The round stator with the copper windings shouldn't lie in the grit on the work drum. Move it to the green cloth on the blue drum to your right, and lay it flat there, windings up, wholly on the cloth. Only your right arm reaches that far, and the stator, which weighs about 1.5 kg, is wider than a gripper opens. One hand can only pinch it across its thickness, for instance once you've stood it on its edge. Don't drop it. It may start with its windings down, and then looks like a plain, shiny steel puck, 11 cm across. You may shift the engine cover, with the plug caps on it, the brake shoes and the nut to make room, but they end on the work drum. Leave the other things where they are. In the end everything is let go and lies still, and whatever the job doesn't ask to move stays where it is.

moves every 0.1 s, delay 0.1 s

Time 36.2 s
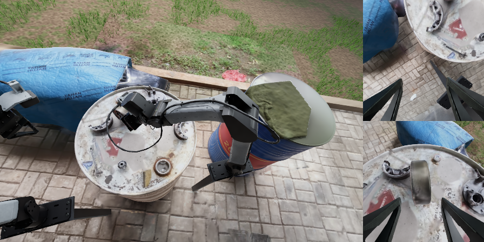C560 R460653340444571542560500580070 L389628309515597519581499441075

R501505497
R501504499
hold
hold
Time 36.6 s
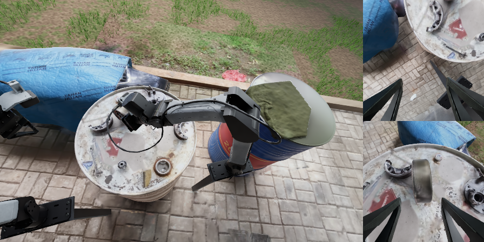C560 R460654339443572541559501581070 L389628309515597519581499441075

R494506504500495499500
R488511507500490499500
R481516509500489499500
R477521513501491499500
R475522513501493499500
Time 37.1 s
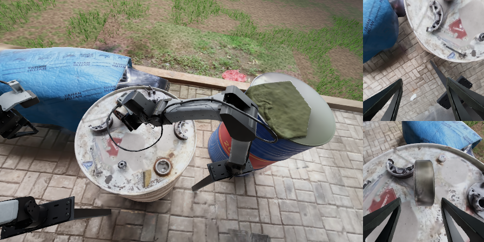C560 R458656340441572536554502584070 L389628309515597519581499441075

R475521511501495500500
R479515509501497501500
R484511508
R489507507502498500460
